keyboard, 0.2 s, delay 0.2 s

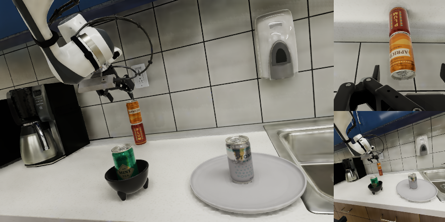R -197 63 827, 15 79 59, -97 0 25, 88. Camera 293, -3 17 98, 98 19 0

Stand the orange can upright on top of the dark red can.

> x1
